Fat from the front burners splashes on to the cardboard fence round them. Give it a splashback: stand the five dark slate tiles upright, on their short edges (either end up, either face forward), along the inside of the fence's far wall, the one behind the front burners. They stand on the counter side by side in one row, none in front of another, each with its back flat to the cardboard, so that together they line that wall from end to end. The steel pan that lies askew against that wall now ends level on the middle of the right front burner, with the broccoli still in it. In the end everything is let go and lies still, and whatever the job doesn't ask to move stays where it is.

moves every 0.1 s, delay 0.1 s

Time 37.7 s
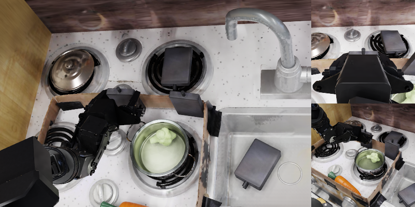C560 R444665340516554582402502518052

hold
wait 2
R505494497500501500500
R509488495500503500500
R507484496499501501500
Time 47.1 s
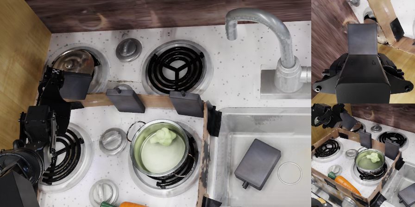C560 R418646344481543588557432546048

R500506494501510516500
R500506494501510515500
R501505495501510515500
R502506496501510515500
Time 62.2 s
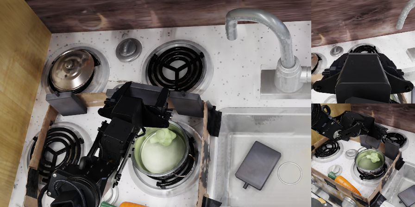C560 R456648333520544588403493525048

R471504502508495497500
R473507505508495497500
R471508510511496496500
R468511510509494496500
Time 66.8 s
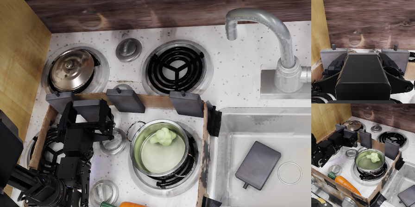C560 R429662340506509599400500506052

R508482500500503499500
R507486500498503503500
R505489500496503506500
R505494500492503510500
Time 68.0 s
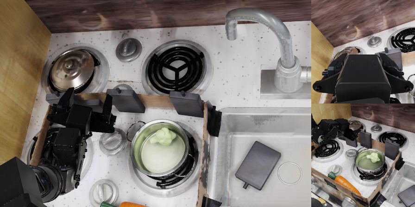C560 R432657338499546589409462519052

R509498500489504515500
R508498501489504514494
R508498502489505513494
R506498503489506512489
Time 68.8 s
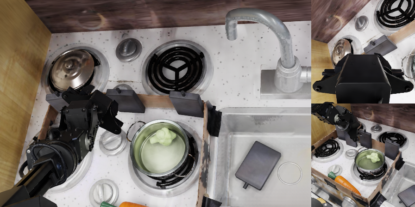C560 R435658337489572568432445547034

R501499501486510508495
R497498501486510506500
R493497500486509504500
R493497500487510503500
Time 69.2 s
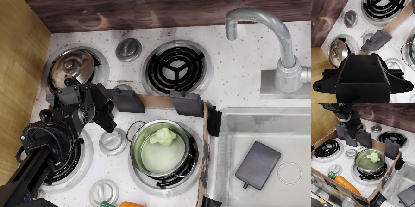C560 R434656337489585552449450570028

R495499502487512502500
R494499502487511501500
R494500502488512500500
R493500503488513500500
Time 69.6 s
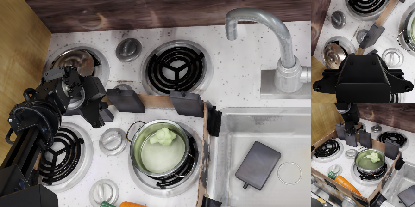C560 R433656337494592539464462585028

R493500502487513500500
R492500502488513501500
R492501501488513501500
R493501500487513501500
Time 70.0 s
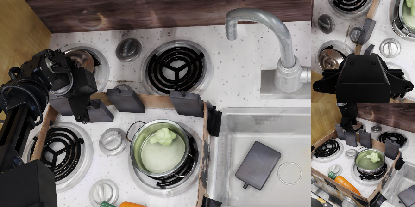C560 R431656338500598520485480597028

R494500501486513501500
R494501498487512501500
R493502497488511502500
R495504499493506502500
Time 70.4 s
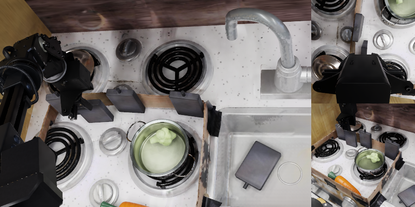C560 R429656337500600502503498600028

R496504504500501501500
R498503503
R499502501
hold
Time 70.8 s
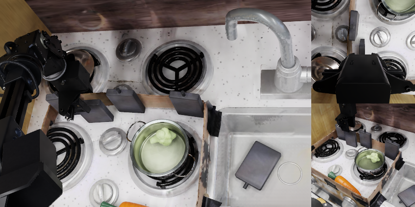C560 R428657337500600500504500600028

hold
R499505501
R498509502
R498508502499501500500
R499508499
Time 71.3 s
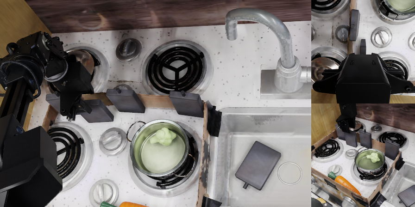C560 R428660338500600499504501600028

R500507498
R500507497
R500506498499500500500
R500507497
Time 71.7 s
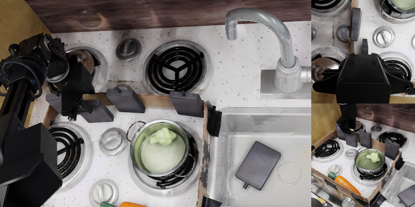C560 R428661339500600501504499600028

R499507498
R500505498
R500505498
R499503499
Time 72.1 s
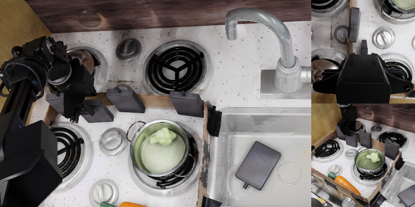C560 R428662339500600500504500600028

R500503499
R500503498499500500492
R499502499499500500492
R500502498499500500485
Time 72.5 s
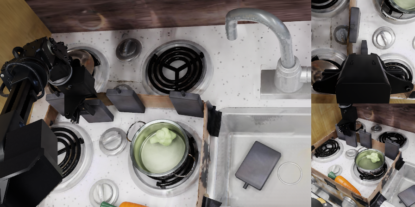C560 R428663338500600500504500600021

R499501499500501501487
R499501499500500501490
R499501499500500500492
R500501499500500500495
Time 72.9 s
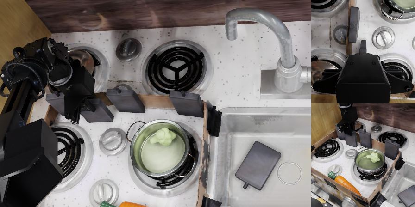C560 R428663338500600500504500600011

R500501499500500500495
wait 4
R499490501
R498480502501500501491
R506480501501501501491
R516485498500502500491
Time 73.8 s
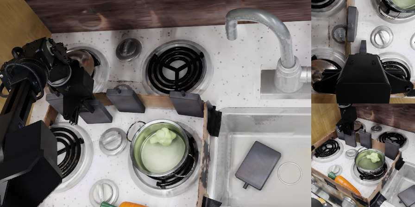C560 R427661337499600499505501600011

R526490499501504500491
R533494500502505500491
R539496498502506499491
R540496497501506499491
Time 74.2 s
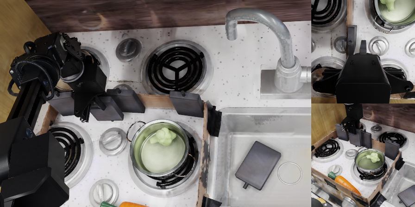C560 R438659336499600499510501599011

R538496498502504500491
R536496499502504500491
R523497500501503500491
R517497500
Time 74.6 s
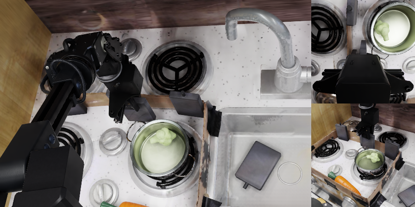C560 R449659335499600499515501599011

R518498499
R514498499
R510499505502501499491
R505500509
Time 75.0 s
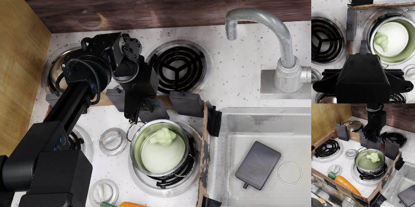C560 R454660334499600500516501599011

R504502510
R504503510
R504501508
R504500507
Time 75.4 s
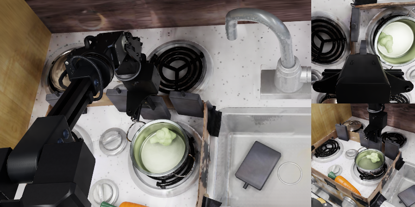C560 R454662336499600499516501599011

R505501508
R504502509
R504500507
R504500505
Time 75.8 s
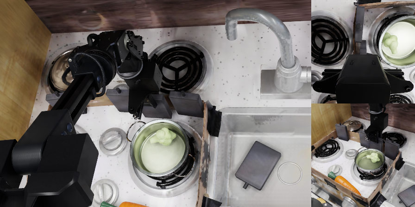C560 R454663338499600499516501599010

R504501505
R504500505
R504500503
R504500503
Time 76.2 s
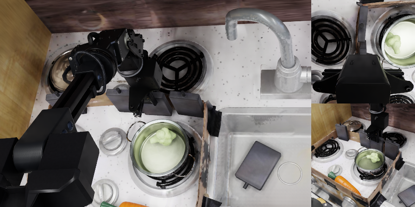C560 R454663339499600500516500599010

R504500503
R504500503
R503500502
R503499501
R502499501
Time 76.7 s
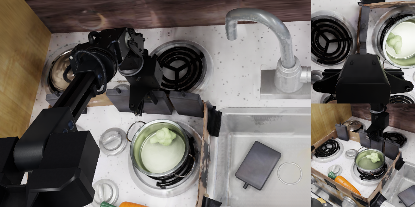C560 R455663339499600501515499599010

hold
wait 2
R501500499500500500515
R501500500501501500515
R501500500500500500512
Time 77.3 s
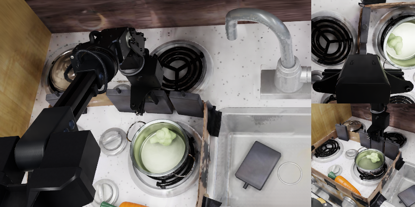C560 R456663339499600501516499599022

hold
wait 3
R498492499
R498485498499499500500
R501486498
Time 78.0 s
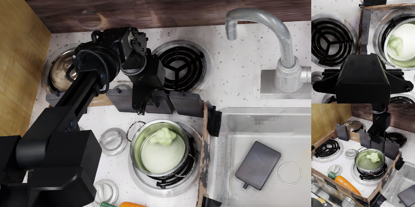C560 R456662339499600500516500599024

R504485500501497499500
R513494496501493499500
R523502494501490499500
R532506492502489499500
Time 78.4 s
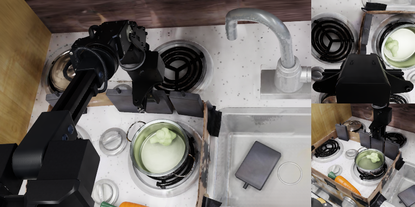C560 R458659338499600501507500600024

R536507491502488499500
R530505493502491500500
R529505494502492500530
R532506493502487499530
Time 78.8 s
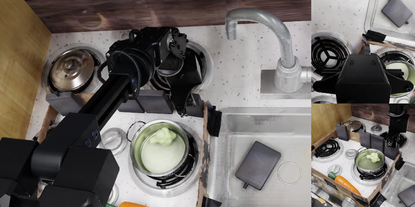C560 R472661335501600503485497599036

R528504493502491500517
R527507490501491501500
R528511486500485500500
R526514482499485501500
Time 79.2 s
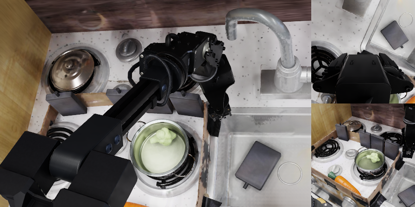C560 R482663332501600506467495594052

R522515479498485502500
R515518478497484503500
R511520479496484503500
R507523482495484503500
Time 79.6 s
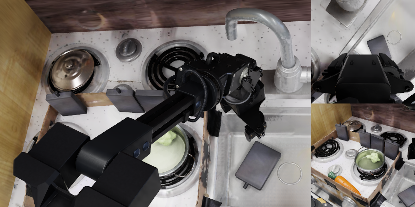C560 R490670322497600501441498581052

R506525484495484503500
R503516490497491501500
R505514496498493500500
R507516499498490500500
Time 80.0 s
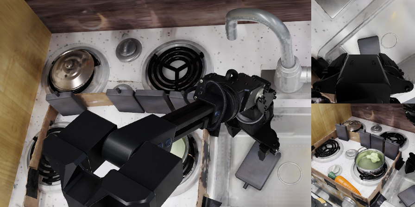C560 R492677318495600496429499571052

R508518499498490501500
R506510500500494500500
R505508501500497499500
R504508501500496499500
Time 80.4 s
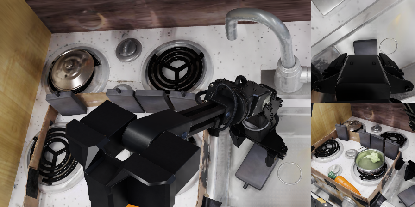C560 R493683316494600492422500562052

R504509500500496500500
R504507500500497500500
R505507501500497500500
R504504501
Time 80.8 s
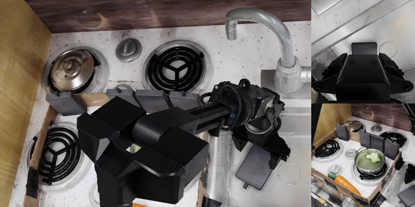C560 R494686316494599491418500557052

R503505501
R502505501
R502504501
R502502501
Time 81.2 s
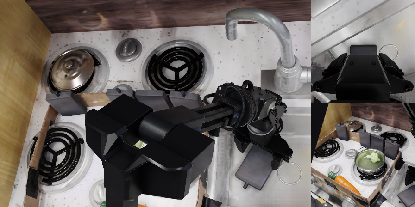C560 R495688316493599491418500557052

R502500501
R502500501
hold
hold
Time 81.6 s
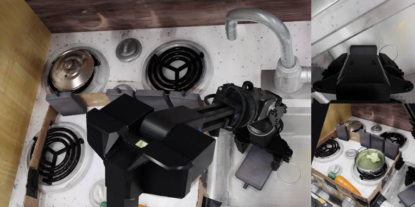C560 R495688316494599491418500557052

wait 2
R499503502
R497507502499499500500
R496508502
R496506502
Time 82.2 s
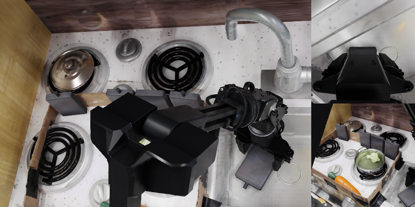C560 R495690316494599491418500557052

R498505501
R499506501
R498506501
R498504501
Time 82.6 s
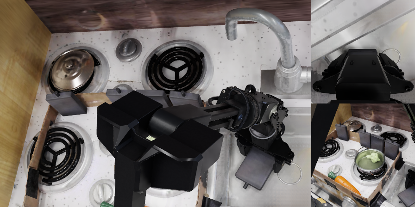C560 R495692316494599491418500557052

R498502501
R499502501
R498501501500499500494
R498500501500500500494
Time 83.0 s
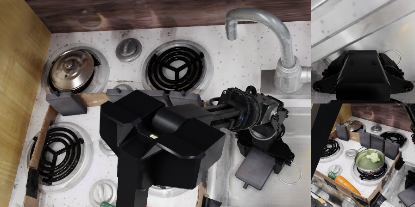C560 R495693316494599491418500557051

R499500501500500500489
R499500501500500500489
R499500501500500500494
R499500501500500500494
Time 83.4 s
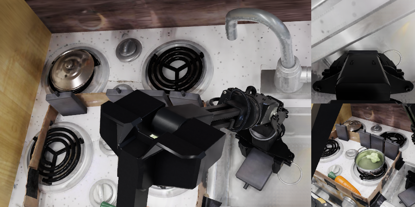C560 R495693316494599491418500557048

R499500501500500500494
R499500500500499500504
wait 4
R501493496500501501500
R501486493
R502474497506499500500
R503463503512497499500
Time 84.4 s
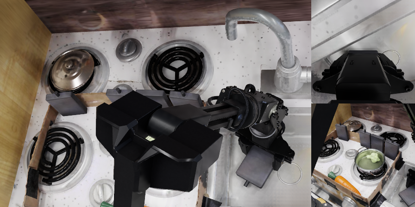C560 R495690317495600493416500555048

R499457504515497498500
R498452503518498496500
R491454502519497496500
R486455505519495495500
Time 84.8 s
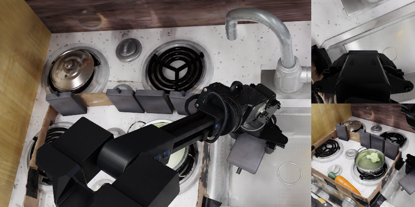C560 R493674319497599513412491547048

R482462504518497494500
R479465505518498493500
R473472506517497493500
R470477507517497492500
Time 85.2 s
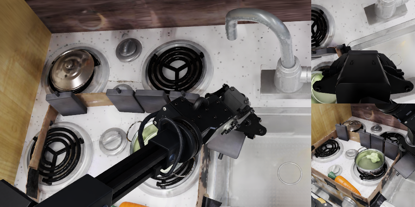C560 R486660322505592538410488542048

R482488503510499496500
R479491505510498496500
R473491508514499493500
R478494505509498496500
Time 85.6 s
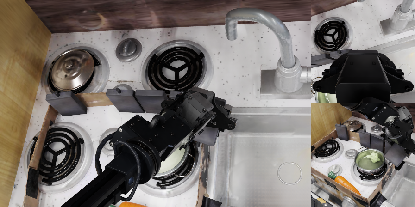C560 R476654326513581557408489537048

R477497505509496496500
R472495508515497494500
R465497508516496494500
R464499507516494495500
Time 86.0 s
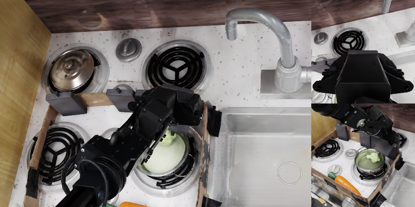C560 R467652330516570570405492530048

R466500506516494496500
R466501505515494495500
R467504504515495496500
R467506503515495496500
